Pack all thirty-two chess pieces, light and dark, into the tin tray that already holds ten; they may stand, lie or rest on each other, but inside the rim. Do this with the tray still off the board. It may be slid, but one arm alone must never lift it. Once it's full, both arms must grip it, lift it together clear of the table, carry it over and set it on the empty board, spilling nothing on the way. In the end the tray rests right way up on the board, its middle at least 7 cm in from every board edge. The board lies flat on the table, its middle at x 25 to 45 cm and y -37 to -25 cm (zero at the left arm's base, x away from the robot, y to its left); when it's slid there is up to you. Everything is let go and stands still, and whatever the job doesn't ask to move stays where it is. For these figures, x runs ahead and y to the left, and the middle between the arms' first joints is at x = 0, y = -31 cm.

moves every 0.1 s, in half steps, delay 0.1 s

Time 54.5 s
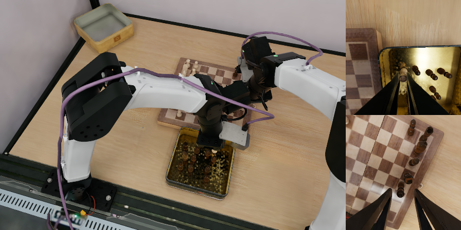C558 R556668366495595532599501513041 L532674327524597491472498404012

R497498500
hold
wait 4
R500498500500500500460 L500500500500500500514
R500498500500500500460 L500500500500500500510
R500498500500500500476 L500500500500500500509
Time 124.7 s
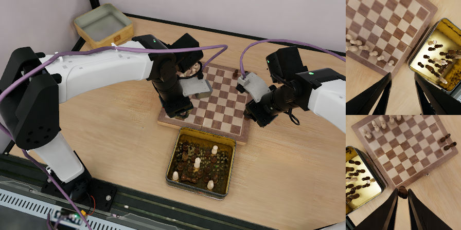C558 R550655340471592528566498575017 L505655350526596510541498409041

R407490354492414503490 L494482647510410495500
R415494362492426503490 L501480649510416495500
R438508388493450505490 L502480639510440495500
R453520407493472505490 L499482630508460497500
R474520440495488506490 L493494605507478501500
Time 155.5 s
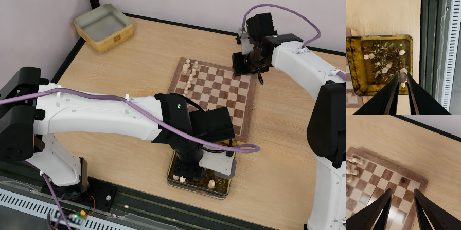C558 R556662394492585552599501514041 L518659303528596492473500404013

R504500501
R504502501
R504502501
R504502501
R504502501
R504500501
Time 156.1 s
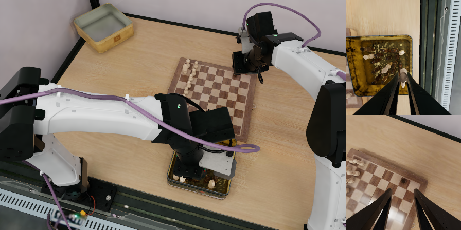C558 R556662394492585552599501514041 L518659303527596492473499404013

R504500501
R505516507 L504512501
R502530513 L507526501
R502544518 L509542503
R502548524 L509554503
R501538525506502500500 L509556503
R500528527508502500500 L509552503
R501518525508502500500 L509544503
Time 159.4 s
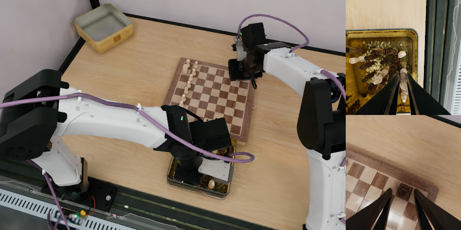C558 R556673398493586551599500513041 L518669303528596492473499404013

R502498504
hold
R501500501501500501460 L501498499500498500514
R503500500500500500460 L501498499500498500510
R503500500500500500476 L501498501500498500509
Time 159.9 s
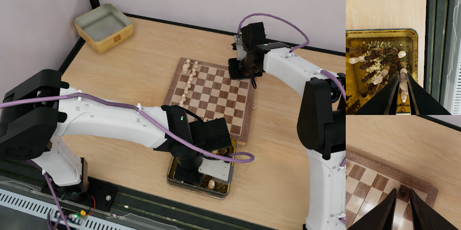C558 R556672399493585552599500513010 L518669303528596492473499404023

R503502497500500500490 L501498501
R503502497500500500490 L501498501
R503502497500500500490 L501498499
R504482493 L501480501
R504460490 L501462501
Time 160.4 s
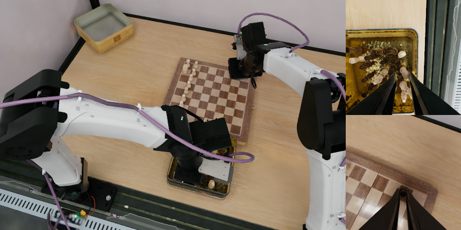C558 R556672399493585553599500513010 L518669303528596492473499404023

R505426472 L496430519
R507390454 L490404534
R508382409499482499490 L472412580501490499500
R508382374501464499490 L452432619501480499500
R508416336498442496490 L438460644503458497510
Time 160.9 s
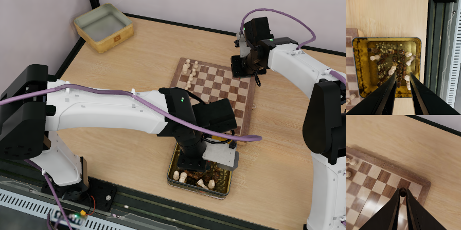C558 R557662390492586551599499516010 L519658313530595494480500402023

R505450327494424495490 L436476648503440497510
R485478331490412493490 L445478645504428493507
R465490334490404493490 L446482646504420490500
R425494343488400495490 L454486656507414490500
R395494348488400495490 L462486664510410490500
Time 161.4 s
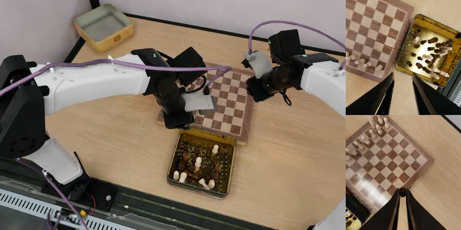C558 R558657361477589540583497556010 L508655342532594507525499403032

R367492358489398498490 L482490669510408490500
R356498355486398498490 L501490678510404490500
R372504362484410496490 L513488684511410488500
R389506370484422496490 L514486685512416490500
R418516394487446499490 L511486671512440492500
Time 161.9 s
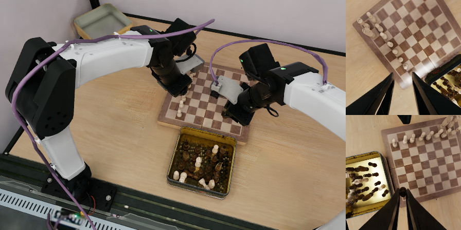C558 R532657340464591517538498592010 L508657376527593526573498432032

R439530413490466502490 L506486658510462495500
R467536439490482502490 L502494627507480498500
R483536457493490502490 L500502603506488500500
R488514475497494506490 L495512561503494503500
R489506482497496506490 L494516536
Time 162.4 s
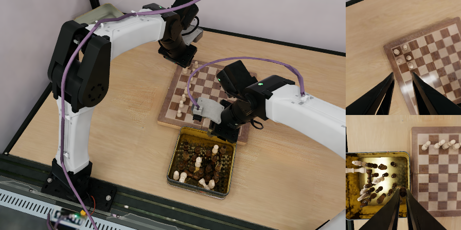C558 R527662333463592512529499596010 L511659397525591532581498442032

R489502479496496504490 L492506517
R491500478496496504490 L494494516
R492500476494496503490 L494486516506500503500
R493500475494496503490 L494486516506500503500
R493500475494496503490 L494486516506500503500
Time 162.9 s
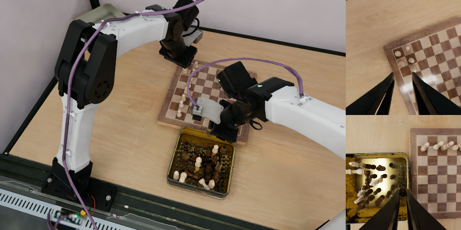C558 R527663334463592513529499596010 L511661398525592531582498442032

R493500475494496503490 L491490513
R493500475494496503490 L489492512
R495500473493496502490 L489490512
R495500473493496502490 L489490512
R493500475494496503490 L489490512
R496498477494496503490 L490490510
R496498477494496503490 L490492510
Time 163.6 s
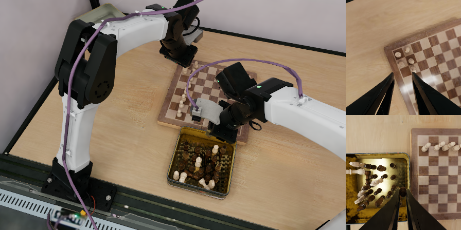C558 R526663333463592512529499596010 L511661398525592532581498442032

R495496479494496503490 L490492510
R495496479494496503490 L490492510
R495496479494496503490 L490492510
R495496479494496503490 L490492510
R495496479494496503490 L492492509
R496496480494498503490 L492492509
R498496485 L492492509
R500494489 L492492509
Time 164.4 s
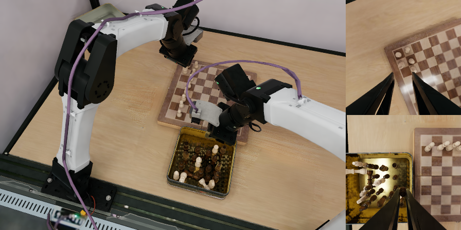C558 R526663331462592510528501596010 L511661398525592532581498442032

R501494493 L492492509
R501494493 L492492509
R501494493 L493494507
R503494494 L496498504
R501494496
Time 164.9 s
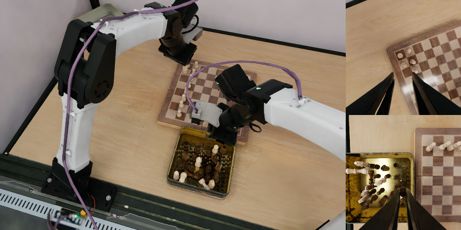C558 R526663331462592510528501596010 L510660399524591533581499442032

R503496494
R501496496
R503510497 L500514503
R504524496 L502528507
R504536498 L505542510
R502540504 L506552514
R496536510 L506550514
R496536513 L505550510
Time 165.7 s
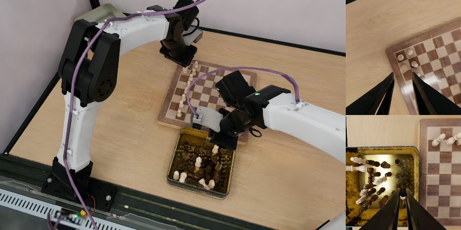C558 R527668329462592509528502596010 L511664401524591533581500442032

R498532511 L503544506
R496530510 L500538503
R497524509 L499528501
R499520507 L499522499
R500518506 L497520497
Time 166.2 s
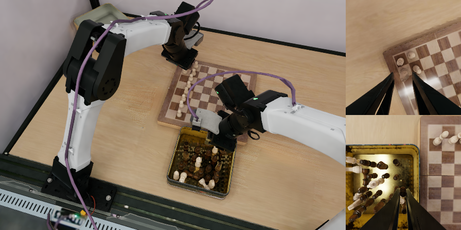C558 R526670330461592510527501596010 L512668402524591533581500442032

R502518504 L496520496
R502518504 L496520496
R502518504 L496520496
R500516503 L494520495
R500512503 L494520495
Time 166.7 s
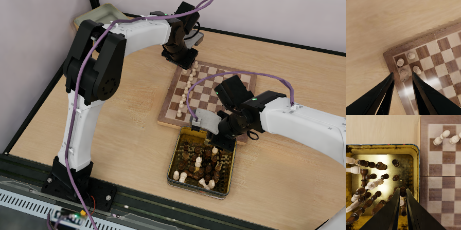C558 R526671330461592510527501596010 L512668402524591534581500442032

R502510504 L494520495
R503510503 L494520495
R503510503 L494520495
R501510501 L496518496
R503510503 L499510499
R503510503 L500504500
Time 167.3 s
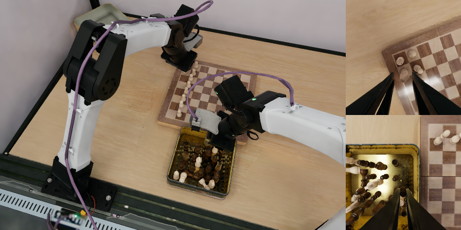C558 R526671330461592510527501596010 L512670402524591533581500442032

R503510503
R501510501
R501510501
R501508501
R501508501
R501508501
R501508501
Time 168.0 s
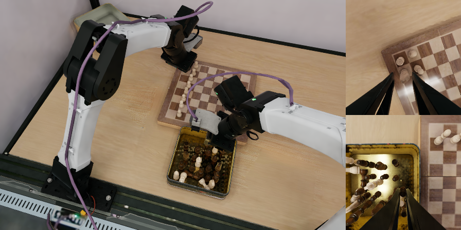C558 R526672330461592510527501596010 L511671402524591533581500442032

R501508501
R503508503
R501506501
hold
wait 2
R501500501500500500514 L500498500500500500468
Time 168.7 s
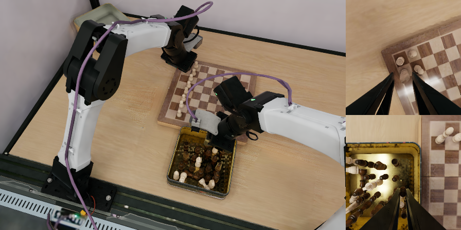C558 R526672330461592509527502596010 L511671402524591533581500442025

R500500500500498500510 L500500500500500500468
R500500500500498500509 L500500500500500500482
L500498500501500499483
L500498500500500500483
L500498500500500500483
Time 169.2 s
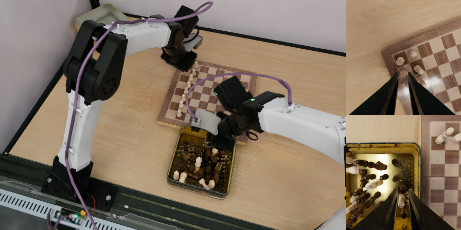C558 R526672330461592509527502596020 L512671402524591533581500442017

hold
R500484500 L497476497
R499468501 L495452493
R503436500 L492416473
R506402500 L488380457
R538388483504512501500 L488376410503518497490
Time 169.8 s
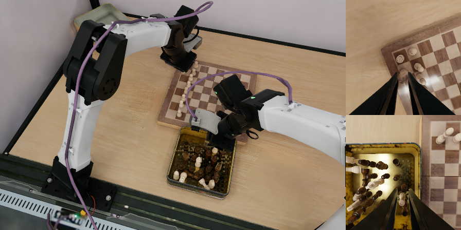C558 R526669330462592508527503596020 L510669399521593530581500442017

R572384463504524501500 L495382370507536495490
R610410443504550501500 L495416332506560497490
R630444433500572500500 L500456312499580501490
R642480427494586497500 L517480311496590502490
R643492434493594496500 L527490315494594503490
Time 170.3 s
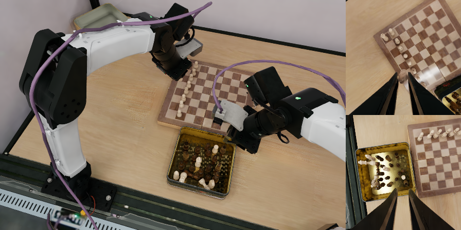C558 R544654320463590522554501584020 L507655370530592524557503418017

R642490441496600496500 L550488317494598503490
R643490439498600496500 L568484318494598500490
R634490441498596496500 L574486320494598500490
R628494441496590496500 L571490320493596502490
R608498448493576496500 L560494332492586503490
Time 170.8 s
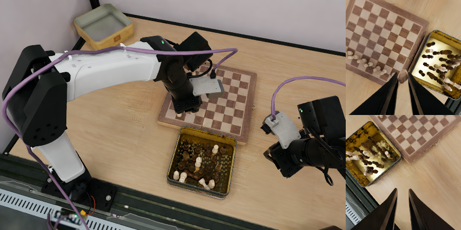C558 R568651311480589540590501543020 L520655339535594503501503400017

R594504454493566496500 L554494345492576503490
R569506461493548496500 L545506381493550502490
R551506468494536495500 L539520408493528499490
R533504479494524495500 L526524442494512497490
R524504486497516494500 L517528467494504497490
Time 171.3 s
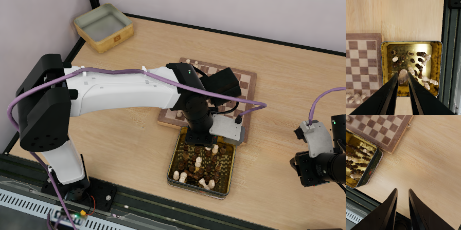C558 R577651306489590541598502521020 L527658320533594492473502404017

R518504489497512494500 L511520483493500499490
R518504492497510494500 L508512488493500499490
R517502494498510496500 L507504487493500499490
R517502494500510494500 L505500486493500499490
R514502494500508494500 L502502486493500499490
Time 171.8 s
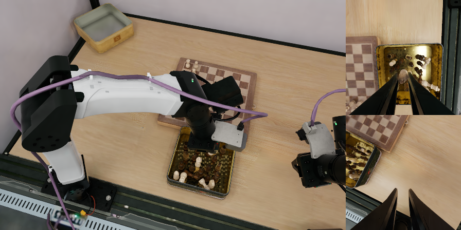C558 R578651305489591541598502520020 L528660320533594493473502404017

R514502494500508494500 L501502484494500500490
R514500494500508494500 L501502484493500502490
R514500494500508494500 L501500484493500502490
R513500495500508494500 L501498487494500500490
R513500495500508494500 L502498486494500500490
R513500495500508494500 L502500486493500502490
R514500494500508494500 L502500486493500502490
R514500494500508494500 L501500487494500500490
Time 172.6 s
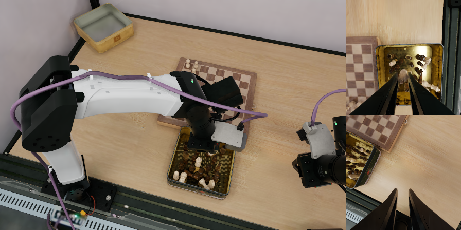C558 R578651305490591541598502519020 L528660320533594493473502404017

R513500495498506496500 L502498486494500500490
R510500495500506497500 L502498486494500500490
R508500497 L502498486494500500490
R508500497 L501498487494500500490
R508500497 L501498487494500500490
R508500497 L500498489494500500490
R508500497 L500498489494500500490
R508500497 L500498489494500500490
R508500497 L501498487494500500490
R506500497 L501498487494500500490
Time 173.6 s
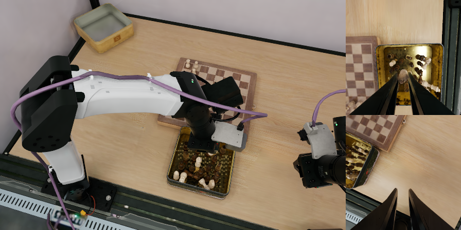C558 R579651305492591541598501518020 L528660320533594493474502404017

R506502497 L500498489494500500490
R503502497 L500498489494500500490
L500498489494500500490
L501516490
L501534493
L501550493
L505558494
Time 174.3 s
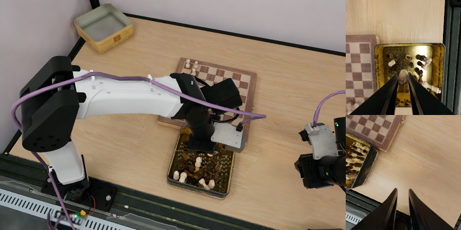C558 R579651305493591541599501517020 L527665319532594492474501403017

L508550494
L513540495
L513526495497500494490
L511518494497500494490
L510510493
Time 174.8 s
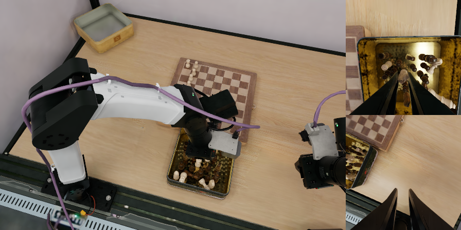C558 R579651305493591541599500517020 L527672320532594492474501403017

L507506493
L504502493496500499514
L503504491494500500510
L503504491494502500509
L503504491
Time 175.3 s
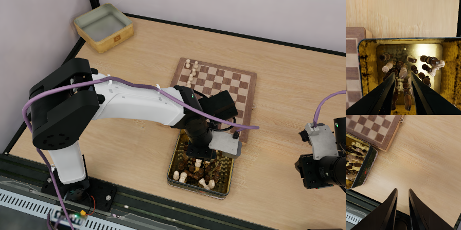C558 R579651305493591541599500517020 L527672320534594492475501403027

L503504491
L503502491
L503502491
L503486491
L503470491
L503438494
L504406498
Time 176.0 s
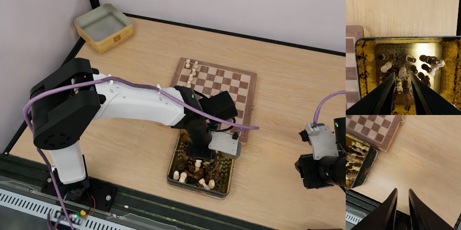C558 R579651305493591541599500517020 L527671319532594491475500403027

L500388533498496496500
L487388564497492494500
L471418602500468494500
L463450619500450494500
L464470622500436492500
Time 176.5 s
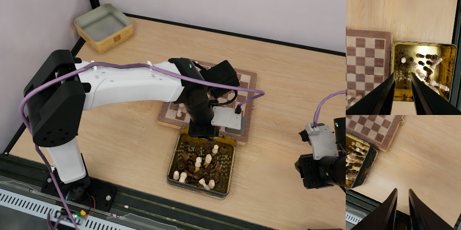C558 R579651305493591541599500517020 L526659333535594496488500401027

L469474627501426490500
L474474637505418488500
L477476642507416487500
L481478646509414487500
L486482653509412487500
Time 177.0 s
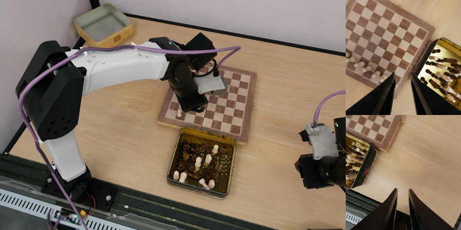C558 R579651305493591541599500517020 L518658356536593513535500406027

L488482658509412487500
L485480660511410485500
L482478661511422488500
L481476659511432488500
L480478648510454493500
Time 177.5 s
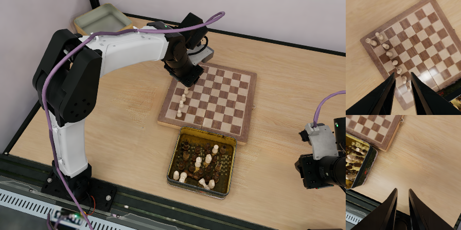C558 R579651305493591541599500517020 L515659386528590533577500436027

L478484635508472494500
L481494608506486497500
L486502585503494500500
L493508551
L501508531
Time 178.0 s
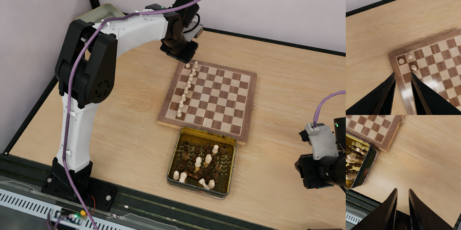C558 R579651305493591541599500517020 L512661404525589538584500445027

L503500514
L505490513504506498500
L505484513504504498500
L505484513504504498500
L505484513504504498500
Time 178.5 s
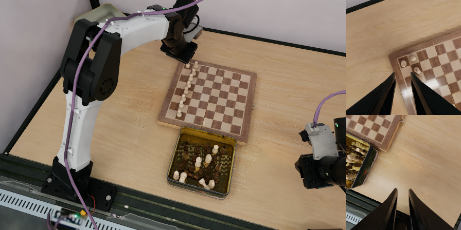C558 R579651305493591541599500517020 L512663404524590537583500444027

L505484513504504498500
L505484513506502497500
L505484513
L505484513
L505484513
L505484513
L505484513
L505484513
L503488511
L502494507
hold
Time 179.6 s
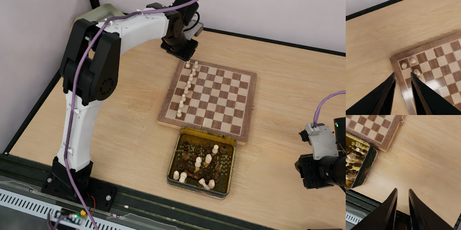C558 R579651305493591541599500517020 L512660406526588539583500444027

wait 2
L503516503
L507530507
L509546511
L509558511
L509556508
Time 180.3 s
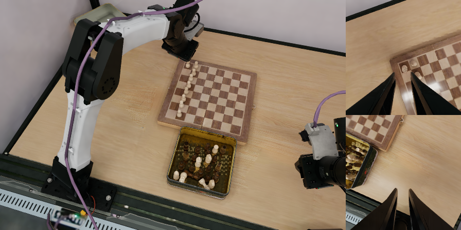C558 R579651305493591541599500517020 L514665408526588539583500444027

L506550505
L503542500
L500538497
L498532493
L495530490494502503500
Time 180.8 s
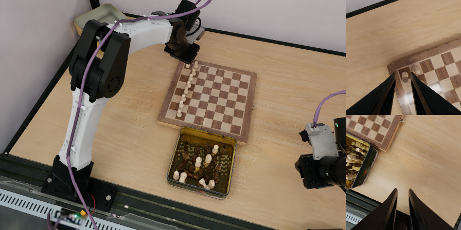C558 R579651305493591541599500517020 L515668411527587541583500444027

L494530486493502505500
L494528486493500505500
L492526488493500505500
L492524488493500505500
L492524488494500503500
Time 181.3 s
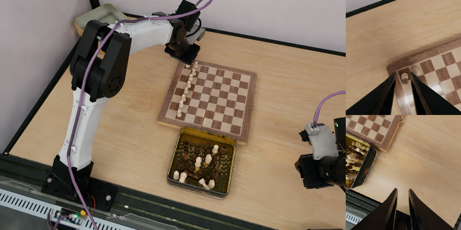C558 R579651305493591541599500517020 L515669411528587540582500443027

L492522488494500503500
L492522488494500503500
L492522488494500503500
L492522488494500503500
L492522488494500503500
L492520488496500504500
L493516490
L497508494
